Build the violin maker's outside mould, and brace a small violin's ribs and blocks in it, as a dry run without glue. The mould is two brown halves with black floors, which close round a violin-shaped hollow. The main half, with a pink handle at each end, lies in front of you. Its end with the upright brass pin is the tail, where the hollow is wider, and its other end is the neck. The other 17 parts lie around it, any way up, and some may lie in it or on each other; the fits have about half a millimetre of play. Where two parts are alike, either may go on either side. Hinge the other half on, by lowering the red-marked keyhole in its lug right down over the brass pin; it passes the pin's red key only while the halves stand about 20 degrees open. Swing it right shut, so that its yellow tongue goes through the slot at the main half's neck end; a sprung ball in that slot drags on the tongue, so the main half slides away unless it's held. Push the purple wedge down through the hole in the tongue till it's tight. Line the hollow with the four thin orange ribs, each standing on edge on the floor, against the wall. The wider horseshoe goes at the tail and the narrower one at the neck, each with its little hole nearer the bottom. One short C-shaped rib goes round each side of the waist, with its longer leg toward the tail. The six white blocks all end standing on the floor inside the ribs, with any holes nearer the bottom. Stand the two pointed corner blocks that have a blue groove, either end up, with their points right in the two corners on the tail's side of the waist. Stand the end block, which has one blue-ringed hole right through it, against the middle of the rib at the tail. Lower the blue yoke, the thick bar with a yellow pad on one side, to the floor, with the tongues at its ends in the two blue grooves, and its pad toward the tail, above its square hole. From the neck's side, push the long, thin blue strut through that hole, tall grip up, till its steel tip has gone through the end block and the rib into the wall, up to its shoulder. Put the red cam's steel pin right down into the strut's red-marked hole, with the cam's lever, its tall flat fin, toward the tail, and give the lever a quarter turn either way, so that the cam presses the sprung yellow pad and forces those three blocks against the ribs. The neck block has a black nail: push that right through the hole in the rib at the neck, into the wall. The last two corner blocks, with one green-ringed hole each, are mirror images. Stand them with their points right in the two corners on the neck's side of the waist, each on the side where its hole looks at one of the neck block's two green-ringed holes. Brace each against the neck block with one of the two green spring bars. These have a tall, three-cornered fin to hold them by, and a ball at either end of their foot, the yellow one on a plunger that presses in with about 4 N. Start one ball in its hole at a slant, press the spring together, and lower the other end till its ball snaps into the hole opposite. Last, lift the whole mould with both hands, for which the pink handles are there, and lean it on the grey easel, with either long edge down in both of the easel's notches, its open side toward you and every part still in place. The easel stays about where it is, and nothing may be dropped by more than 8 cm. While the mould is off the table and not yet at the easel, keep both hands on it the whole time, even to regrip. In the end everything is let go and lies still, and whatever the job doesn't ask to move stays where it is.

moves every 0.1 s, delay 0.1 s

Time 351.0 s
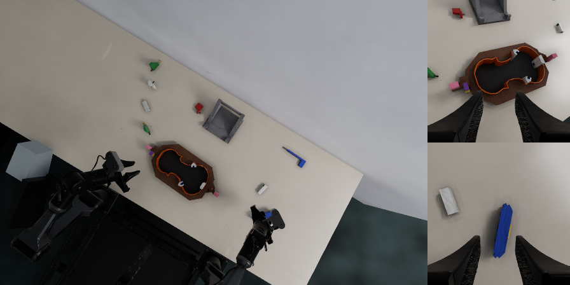C585 R555800192530594513542499409040 L422766249565573520554475419038

R513520499502509498500
R510514500501506498500
R508511501501504498500
R507509501501503499500
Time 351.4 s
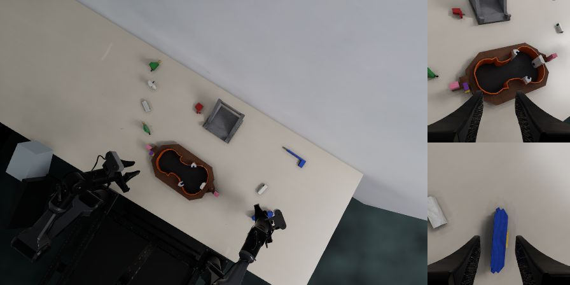C585 R558807191532594511533500406040 L422766249565573520554475419038

R506509501
R506508500501502499500
R505508501
R505507501501502499500
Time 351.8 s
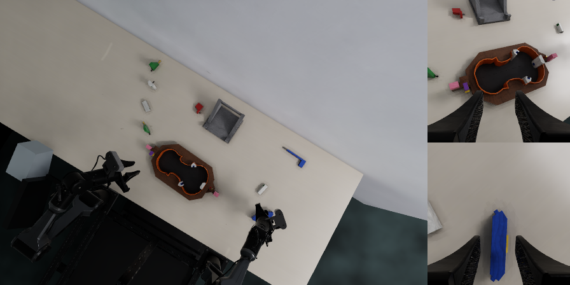C585 R559810191532594511530501405040 L422766249565573520554475419038

R505506501
R505504501
R504501501
R503500501
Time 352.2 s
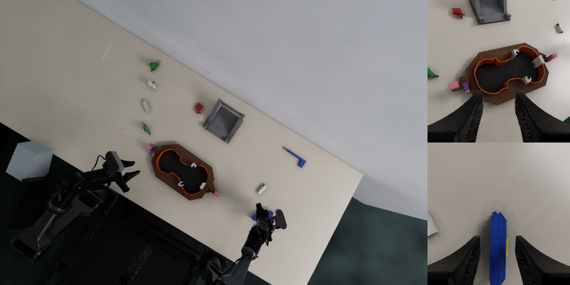C585 R560812191532594510528501404040 L422766249565573520554475419038

R502499501
R502499501
R503499501
R503499501
R503499501
R502499501
R502499501
R502499501
R503498501
R503498501
R502499501
R502498501
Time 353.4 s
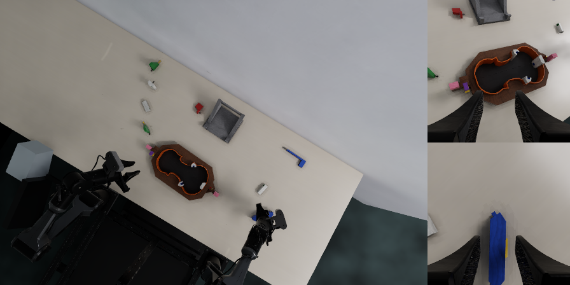C585 R560813191532594510528501404040 L422766249565573520554475419038

R502499501
R502499501
R502499501
R502499501
R502499501
R502499501
R501499501
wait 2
R503505501500501500500
R505510502
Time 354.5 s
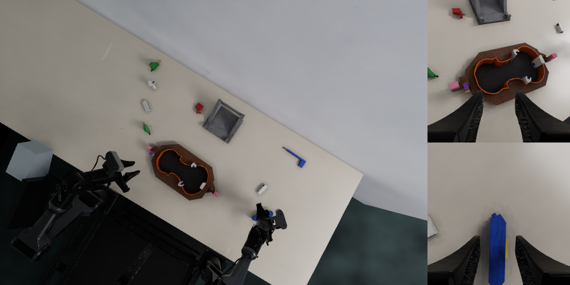C585 R560813191532594510528501404040 L422766249565573520554475419038

R506512502501502500500
R506511502
R505510501
R504509501
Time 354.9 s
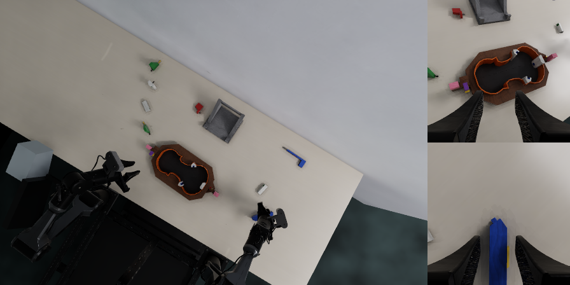C585 R562816191533594511527502404040 L422766249565573520554475419038

R503508500
R503507500
R503508500
R502506500
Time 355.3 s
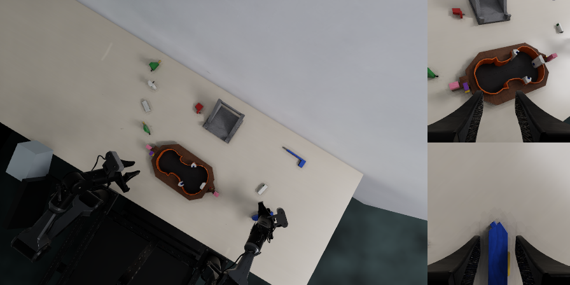C585 R563819192533594511526502404040 L422766249565573520554475419038

R501503500
hold
hold
hold
R500501500500500500461
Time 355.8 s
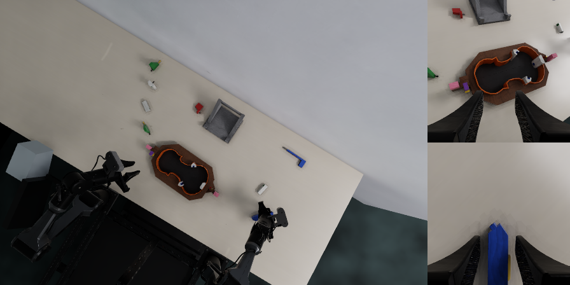C585 R563820192533594511526502404040 L422766249565573520554475419038

R500501500500500500461
R500501500500500500476
R500500500500500500480
R500500500500500500480
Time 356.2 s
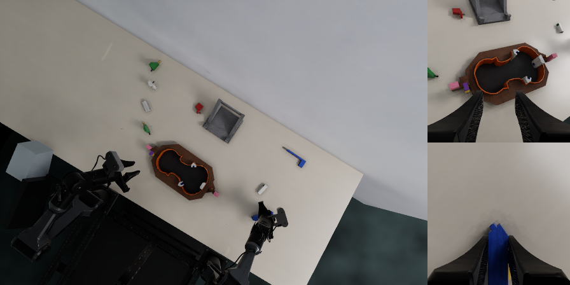C585 R563820192533594511526502404021 L422766249565573520554475419038

R500501500500500500480
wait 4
R497494506500498500490 L504506497497503500500
R495487513500497499490 L507512494494507500500
R489482524500494499490 L512518491492510499500
R484479534500493499490 L515523488490513498500
R483479534500493500490 L515522487490512498500
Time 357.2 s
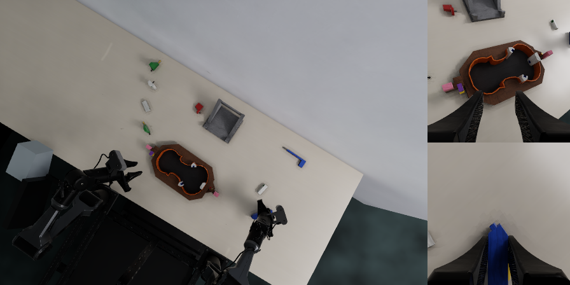C585 R562818195533594511530501404021 L425769248567573513548471417038

R480481534500493500490 L515520487490511497500
R476483534500493500490 L515519488490510496500
R473484536500492500490 L515520487490510495500
R478488528500494501490 L512515489493508496500
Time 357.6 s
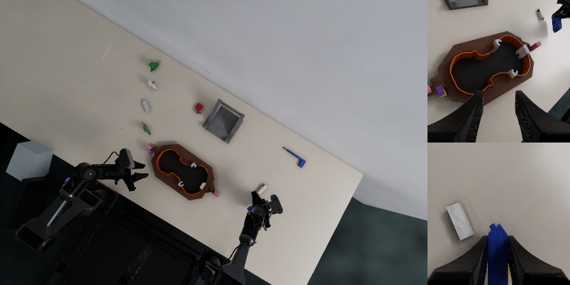C585 R556813207533593514539500408021 L430776245569572498538460417038

R477489526500495501490 L512515490493507495540
R473489527500494501490 L514517491492507494540
R469488530500493501490 L516520490491508492528
R474489525500494501490 L513516492493506494509
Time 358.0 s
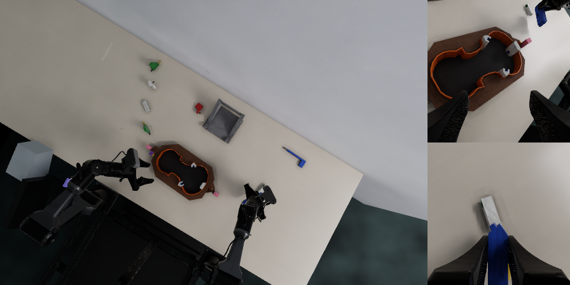C585 R549810216532593516546500411021 L434782242573568487530452418075

R472489523500495501490 L513516494493504493500
R468489523500494501490 L513518494493503493500
R464489526500494501490 L515522494492503492500
R470490521500495501490 L512516496494502493500
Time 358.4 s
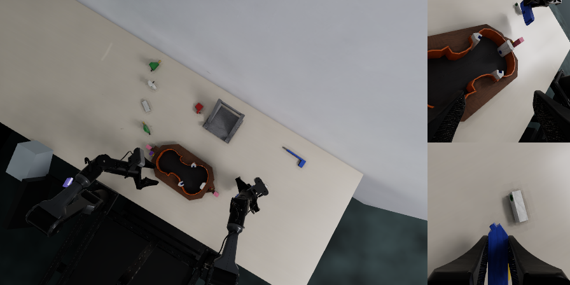C585 R541808224531593518553500415021 L438788241576561478523443421080

R469491520500495501490 L510517498496500494500
R465490519500494501490 L510519498496499494500
R461490521500493501490 L510524499496498494500
R467491517500495501490 L508519499497499495500
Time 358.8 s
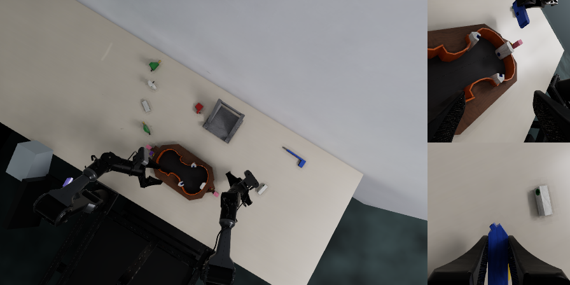C585 R531806231529593521559499419021 L441795241580555476520437425080

R466491515500495501490 L507515499498499497500
R463491514500495501490 L506514498499499498500
R458490515500493501490 L506515497499498498500
R465491512500495501490 L504512497
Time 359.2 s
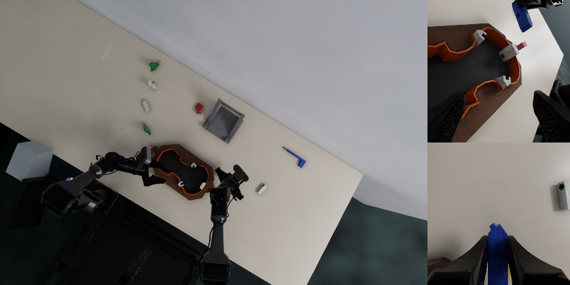C585 R520804236528593523564499424021 L443800241582552477521435427080

R464492511500495501490 L503506497
R461492510500495501490 L502502497
R456492511500493501490 L501500496
R464492508500494501490 L500500495
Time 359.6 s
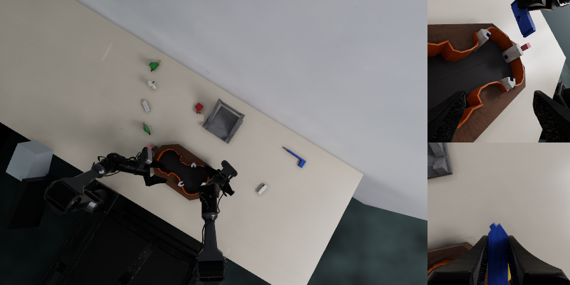C585 R509803240526593525570499428021 L444803241583551478522435427080

R463493506500495501490 L500500495
R460493504500495501490 L500500496
R455493505500494501490 L501500496
R463494503500495501490 L501500496
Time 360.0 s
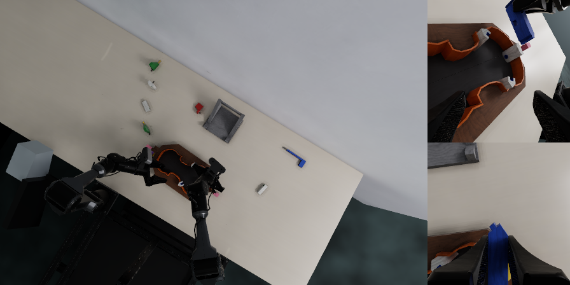C585 R498802243524593527575500433021 L444803241583551478522435427080

R465495502500495501490 L501500496
R467496500500496501490 L501499496
R467496500500496500490 L501499496
R470496499500496500490 L500500496
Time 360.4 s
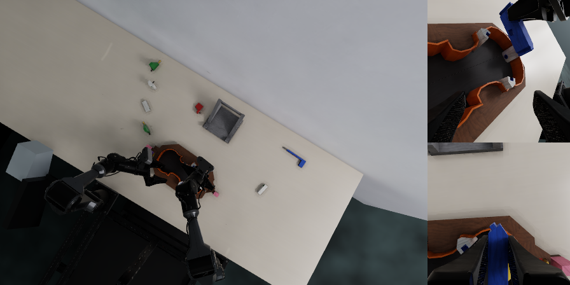C585 R487802244522593529579500438021 L444803241583551478521435427080

R476496499500497500490 L500499497
R482497499 L500500497
R486498499500498500490 L501499497
R488498499 L500499497
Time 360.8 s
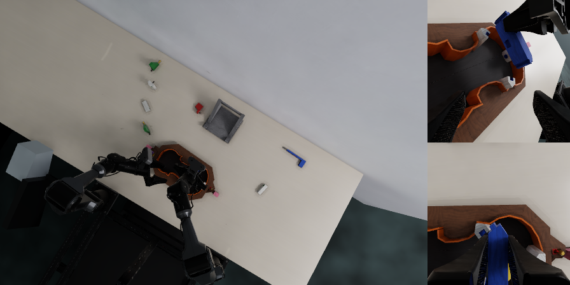C585 R479802244521593529581500441021 L444803241583551478521435427080

R489498499 L500499497
R488498499500498500490 L500499497
R488498499 L501499497
R490498499 L501499497
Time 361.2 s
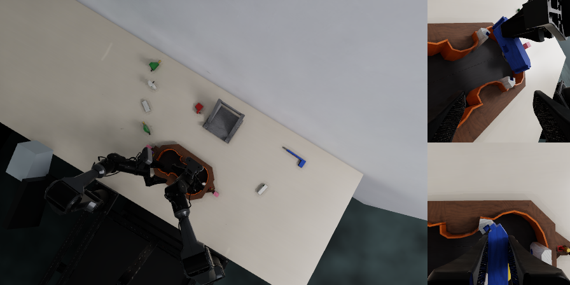C585 R477804244521594529581500442021 L444803241583551478521435427080

R492496500 L500499497
R495495500 L500499497
R497494500 L500499497
R497494500 L500499497
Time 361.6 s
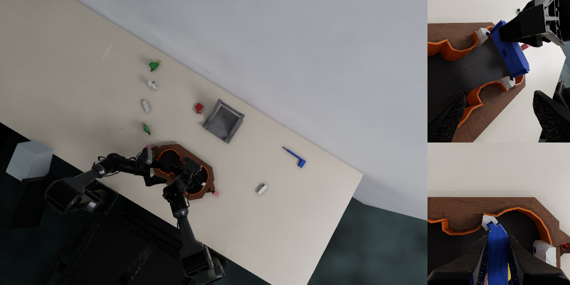C585 R475804244521594529582500442021 L444803241583551478521435427080

R497494500 L500499497
R497494500 L501499498
R497494500 L501499498
R497494500 L501499498
R497495500 L501499498
R499496500 L501499498
R500497500 L501499498
R500498500
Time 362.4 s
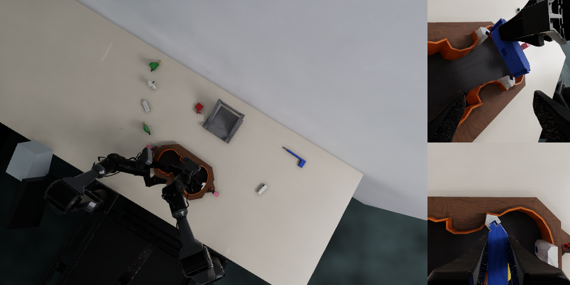C585 R474803244520593529582500443021 L444803241583551478521435427080

R500498500
R500498500
R500498500
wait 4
R502500500
R503502500
R503502500
R502502499
R502502499
R501502499
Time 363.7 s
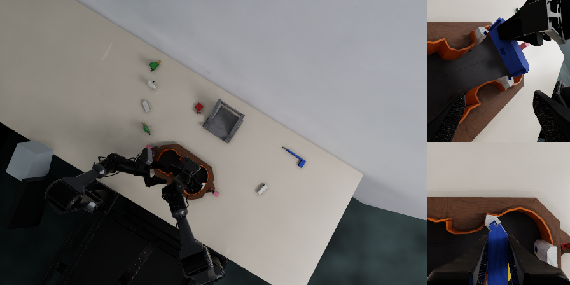C585 R475803244521593529582500443021 L444803240583551477520434428080

R501501499
hold
hold
hold
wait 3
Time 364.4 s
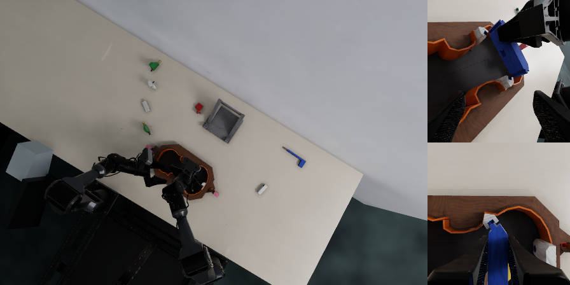C585 R475804243521594528582499443021 L444803240583551477520434428080

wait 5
R501501501
R500503502
R500503502
R500503501
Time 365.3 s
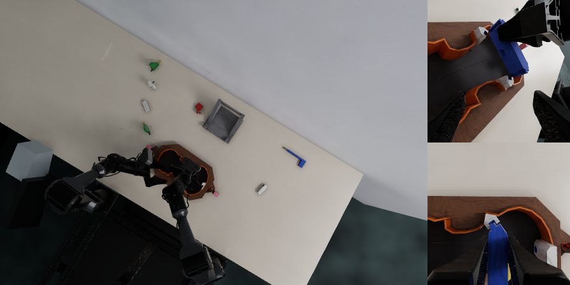C585 R475804243521593529582500443021 L444803240583551477520434428080

R500503501
R501503500
R501503500
R501503500
R500503500
R501503500
R501503500
R501503500
R500502500
R500503500
R500502500
R500502500
R500502500
R500502500
R500502500
R500502500
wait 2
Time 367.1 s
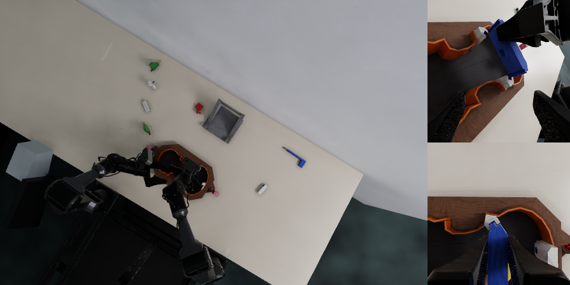C585 R475804244520593529582500443021 L444803240583551477520434428080

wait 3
R500500500499500501490
R500501500
R500502500
R499503499
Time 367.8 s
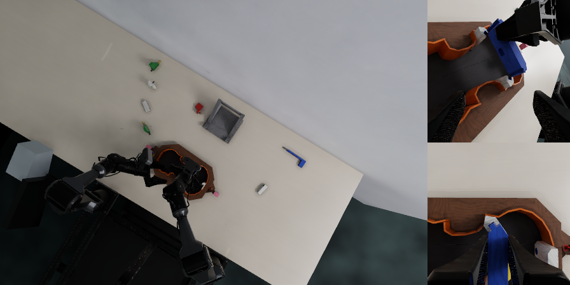C585 R475804244521593529582500443021 L444803240583551477520434428080

R498503499
R498503499
R498503499
R498504499
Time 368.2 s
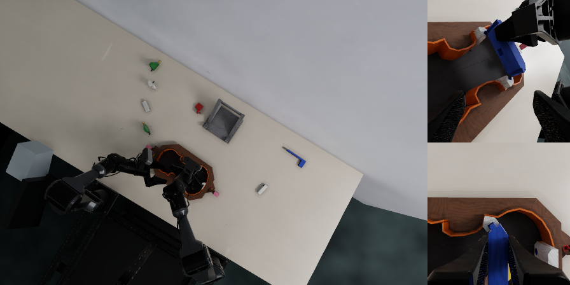C585 R475805244521594529582499443021 L444803240583551477520434428080

R498504499
R498505499
R498506499
R499507499
R499508498
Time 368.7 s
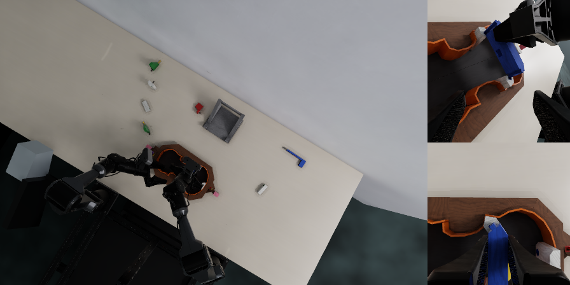C585 R475806244521593529582500443021 L444803240583551477520434428080

R499510498
R499513498
R499516498
R499515497
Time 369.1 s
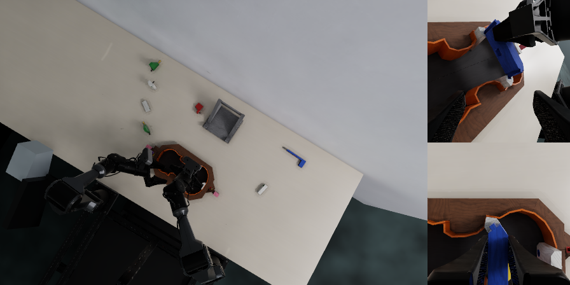C585 R475806245520593530582500443021 L444803240583551477520434428080

R500500500500500500490
hold
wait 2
R500498500
R500491500
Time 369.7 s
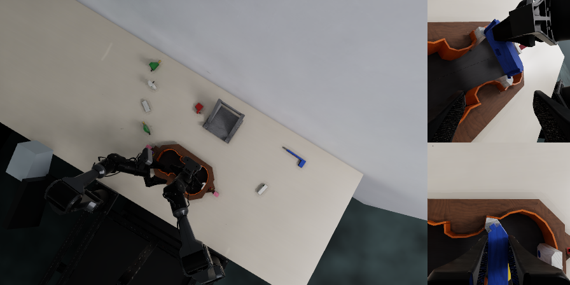C585 R475806245520593530582501443021 L444803240583551477520434428080

R500488500
R500489499
R500493498
R499495498
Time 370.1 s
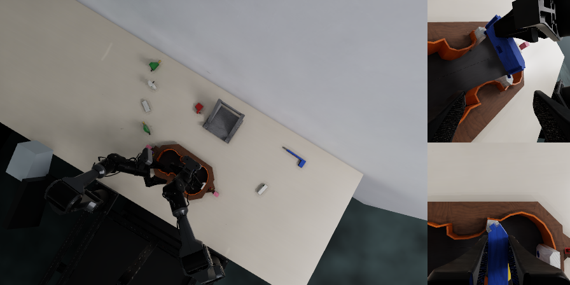C585 R475804245521593530582500442021 L444803240583551477520434428080

R499495499
R498495499
R498495499
R498495499
R498495499
R498495499
R499496499
R499496499
